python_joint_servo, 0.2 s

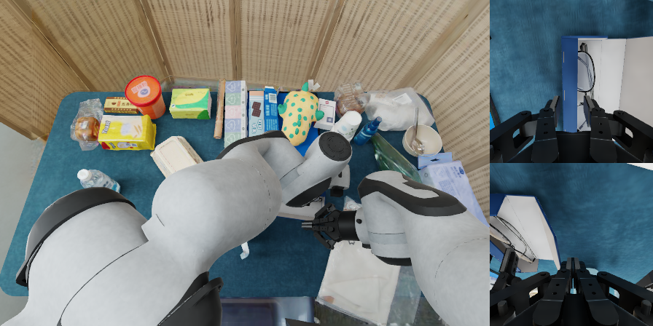R joints 30 11 -34 -150 71 126 -20, 377 -157 67, 0 69 -72, -100 0 1, 1. L joints -26 34 -12 -111 12 143 -1, 488 -131 43, 0 1 -100, -100 0 0, 30. Camera 242 10 845, 36 5 -93, 15 -99 0
right.servo_j([0.522, 0.195, -0.598, -2.626, 1.234, 2.197, -0.349])
right.gripper.move(0.001)
left.servo_j([-0.455, 0.586, -0.214, -1.935, 0.205, 2.491, -0.017])
left.gripper.move(0.030)

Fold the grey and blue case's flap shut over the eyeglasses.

right.servo_j([0.522, 0.202, -0.598, -2.621, 1.235, 2.194, -0.349])
right.gripper.move(0.000)
left.servo_j([-0.445, 0.564, -0.224, -1.929, 0.192, 2.465, -0.004])
